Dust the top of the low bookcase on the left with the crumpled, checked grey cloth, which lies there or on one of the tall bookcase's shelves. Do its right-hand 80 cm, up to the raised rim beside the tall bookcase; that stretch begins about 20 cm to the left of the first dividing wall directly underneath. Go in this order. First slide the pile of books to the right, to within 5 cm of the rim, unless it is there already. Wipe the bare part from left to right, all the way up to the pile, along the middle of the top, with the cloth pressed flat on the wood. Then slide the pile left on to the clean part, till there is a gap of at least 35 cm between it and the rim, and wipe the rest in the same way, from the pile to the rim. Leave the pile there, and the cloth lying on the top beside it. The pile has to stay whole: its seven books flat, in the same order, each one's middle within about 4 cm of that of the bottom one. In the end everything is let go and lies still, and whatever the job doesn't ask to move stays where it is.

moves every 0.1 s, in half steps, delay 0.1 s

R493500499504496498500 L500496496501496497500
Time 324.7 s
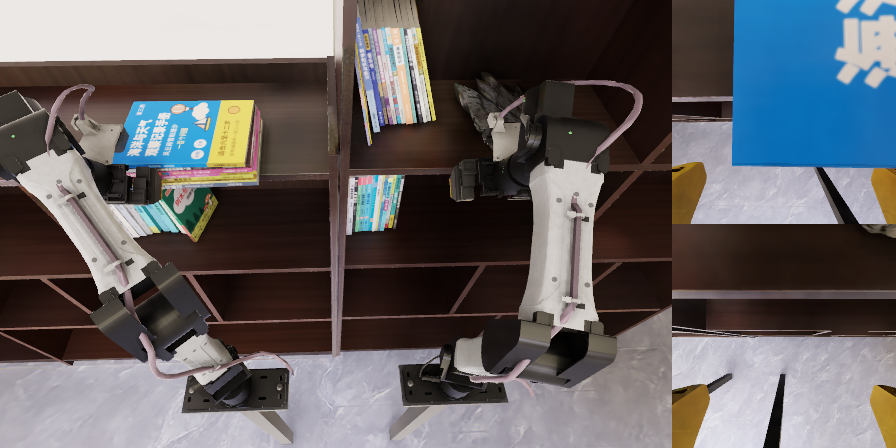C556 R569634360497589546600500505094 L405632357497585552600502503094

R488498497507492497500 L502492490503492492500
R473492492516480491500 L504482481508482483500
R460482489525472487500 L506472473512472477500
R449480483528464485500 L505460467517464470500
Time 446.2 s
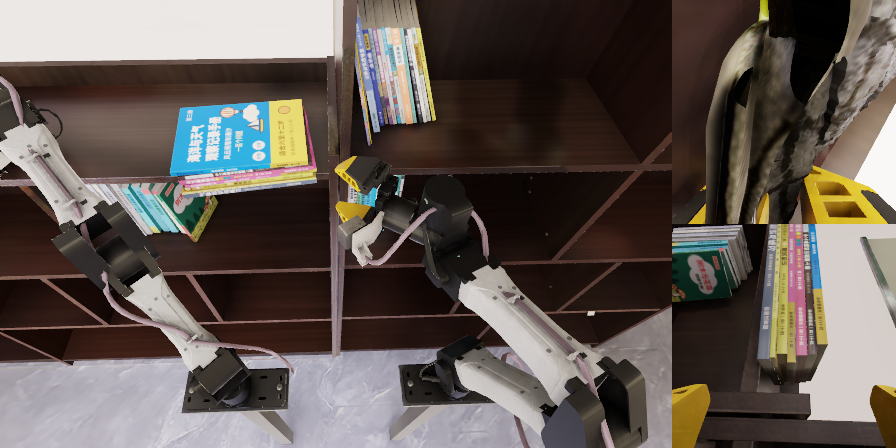C556 R500627355413502550498400501094 L340631389435559547441421517011

L574512528496520495500
L599514531493530494500
L618514535493540494500
L633514529495550493500
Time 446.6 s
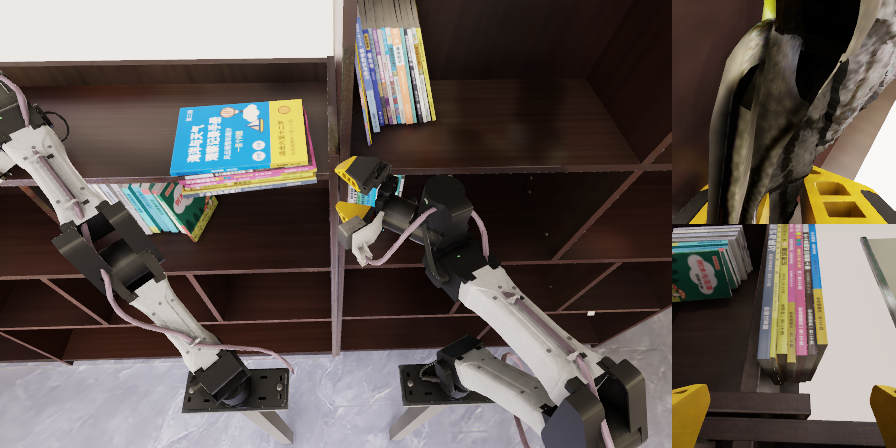C556 R500627355413502550498400501094 L344631387435559547442421519011

L639514523497558493500
L618514524499552492500
L621512521500554491500
L628512518500558491500
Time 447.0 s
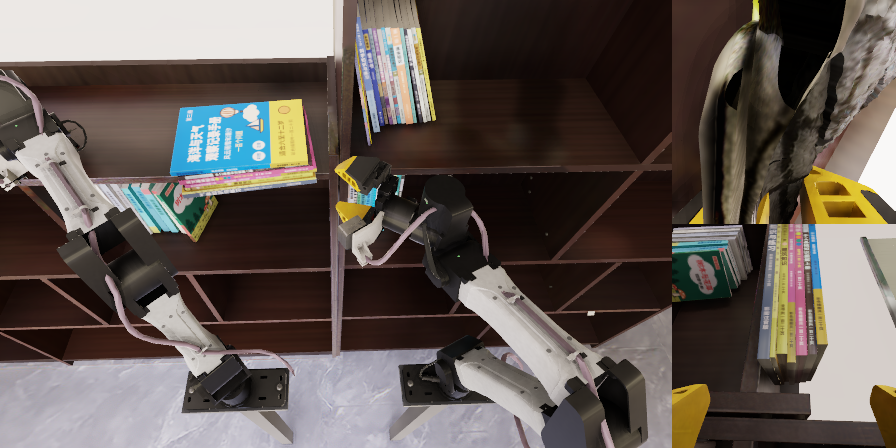C556 R500627355413502550498400501094 L356632386442560555446421529011

L617512518500552489500
L624512517498554490500
L630512512499556492500
L621510512500550491500
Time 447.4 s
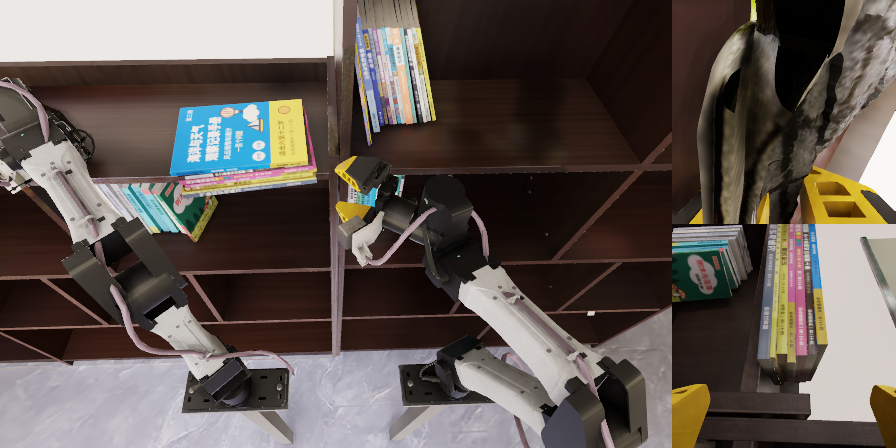C556 R500627355413502550498400501094 L365632384452560563451421538011

L627510509500556491500
L631510505500560491500
L617510507500554491500
L622510505499556492500
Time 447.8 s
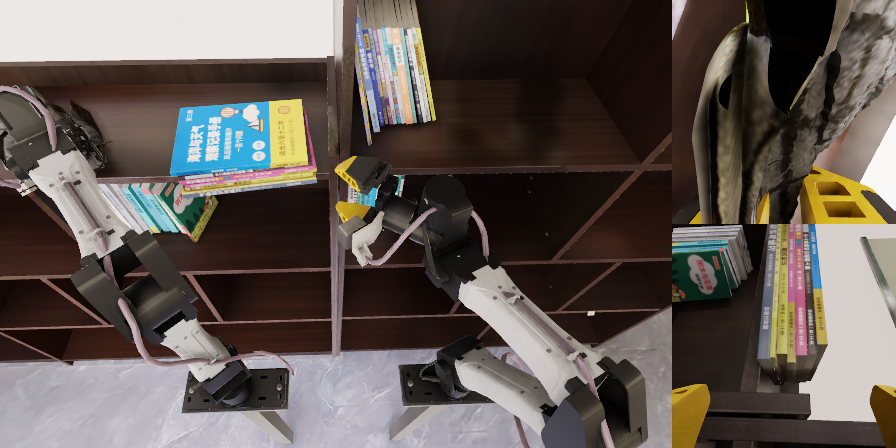C556 R500627355413502550498400501094 L376632382464561570458422546011

L630510502499560492500
L617508503500552491500
L623508500500556491500
L628508498500560491500
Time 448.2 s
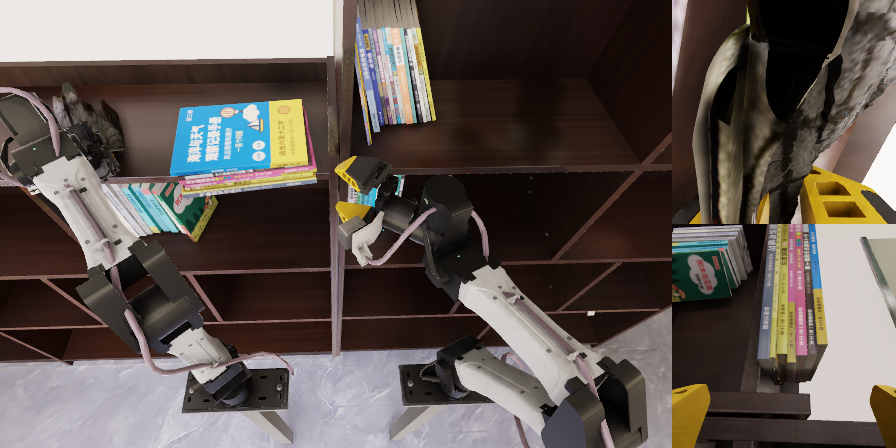C556 R500627355413502550498400501094 L386632381477563575466423554011

L616508499501552493500
L614508504501552493500
L609508504501552493500
L603508505501548493500
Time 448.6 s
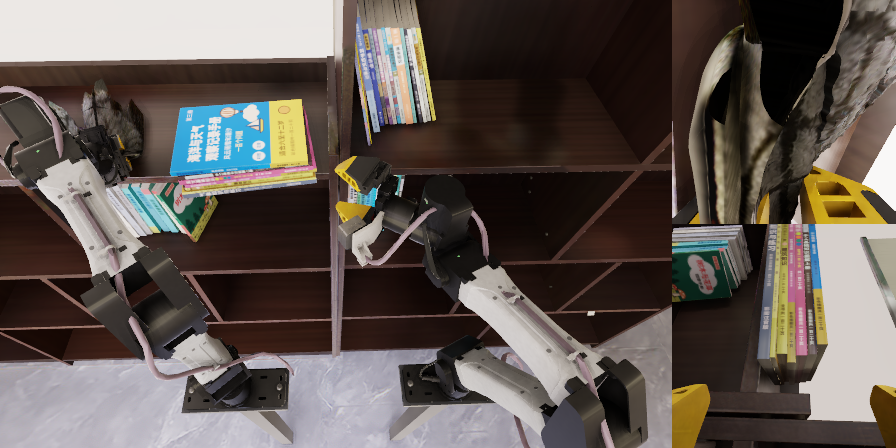C556 R500627355413502550498400501094 L396632380491563577476424560011

L598506505501544493500
L594508504501540493500
L589508504501538493500
L580508504500532491500
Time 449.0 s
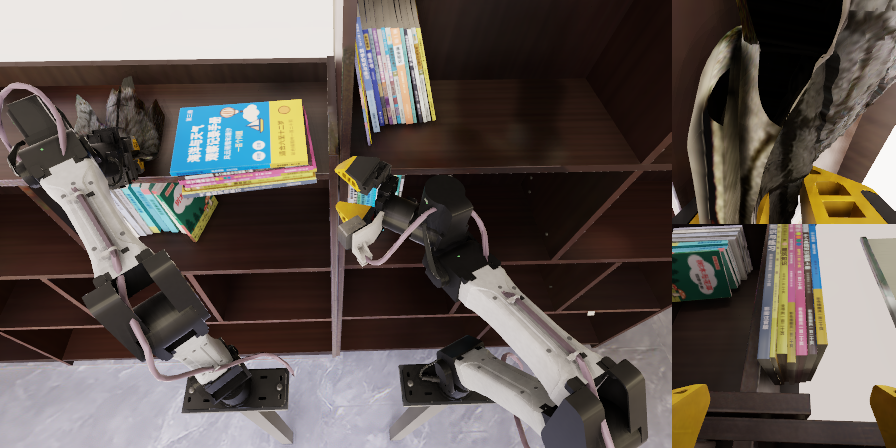C556 R500627355413502550498400501094 L403632380502563577484424563011

L575508502499530492500
L572508501499528492500
L572508501499528494500
L566508501499526494500
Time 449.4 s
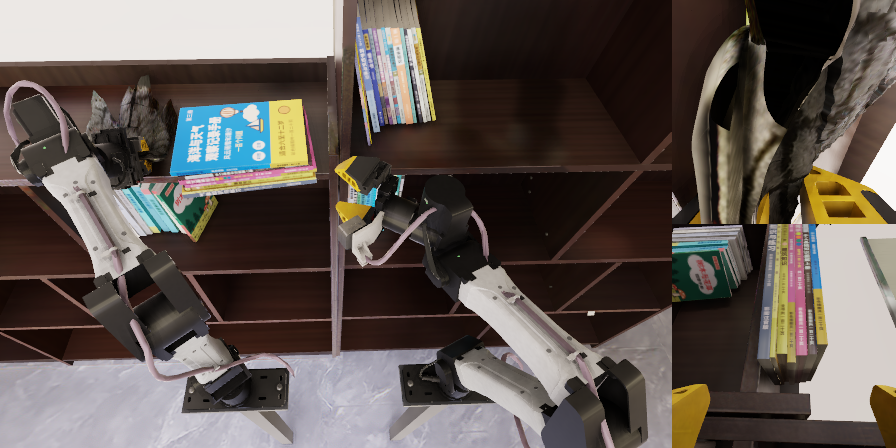C556 R500627355413502550498400501094 L407632380508563577489424564011

L566508501499526494500
L564508500499524494500
L560508502498522495500
L555508502498518495500
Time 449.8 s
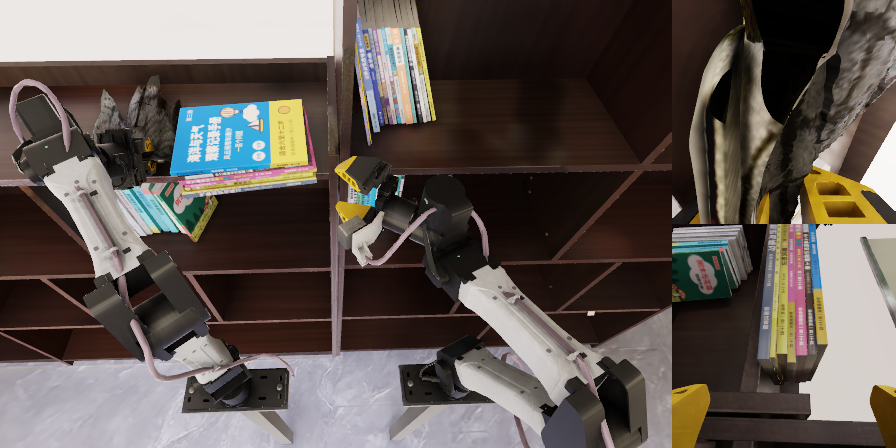C556 R500627355413502550498400501094 L409632380512563577492424564011

L551508501498516495500
L547508501499516494500
L547508501499514494500
L547508501499514494500
L547508501499514492500
L547508501498514495500
L547508501499514494500
L547508501499514494500
L547508501499514494500
L547508501498514495500
L547508501498514495500
L500500500500500500500
hold
L507500501
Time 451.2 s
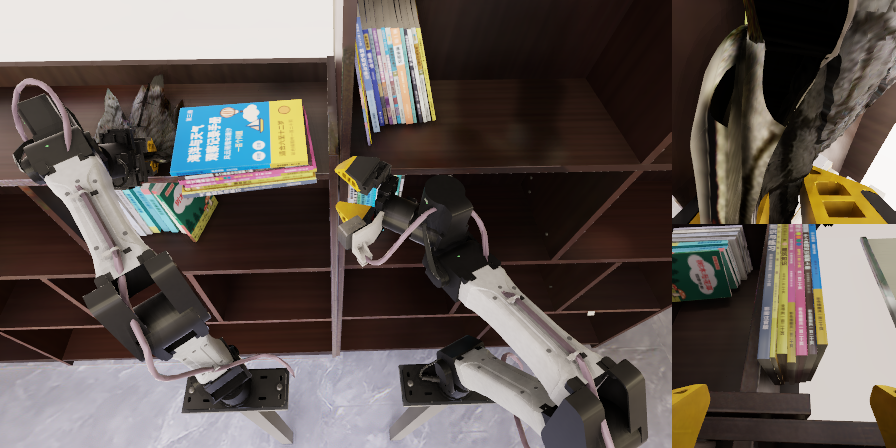C556 R500627355413502550498400501094 L410632380513563576493424564011

L507500501
L508500503
L513502501
L517504499
L525504498500506500500
L532506494497506499500
L536504493497508499500
L536504493499508498500
L540502491499508498500
L545504489498510496500
L548504490498510496500
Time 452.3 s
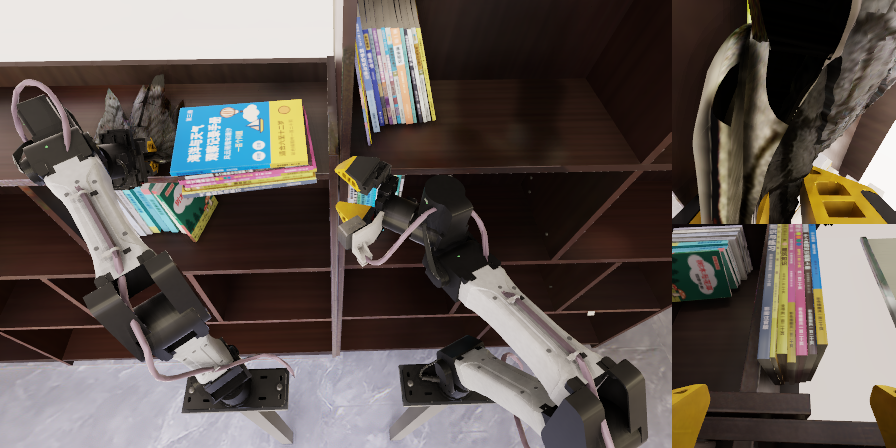C556 R500627355413502550498400501094 L410632379514563577492423564011

L546502490498510496500
L545504493498510496500
L541504495498510496500
L543502494498510496500
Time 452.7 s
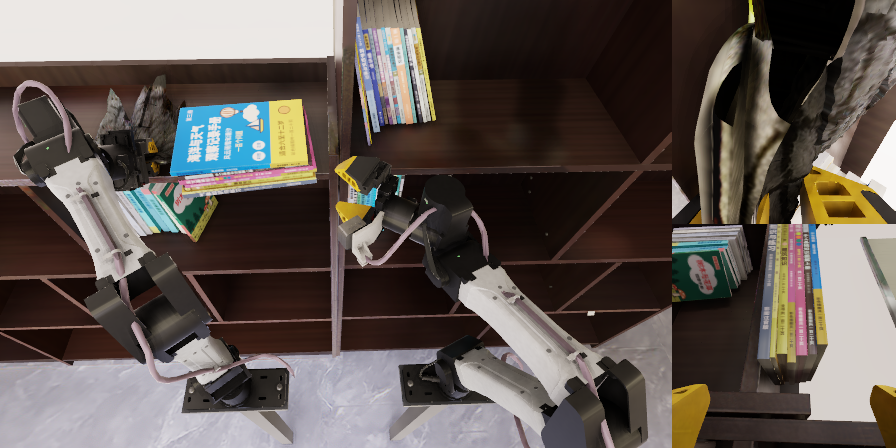C556 R500627355413502550498400501094 L411632379514563577493423564011

L541502495498510496500
L541502495498510496500
L541502495498510496500
L541502495498510496500
L541502495498510496500
L541502495498510496500
L541502495498510496500
L541502495498510496500
L541502495498510496500
L500500500500500500500
hold
L507500501
L507500501
L507500501
R497498503 L504486505503502501500
R492496506 L501470508505502502500
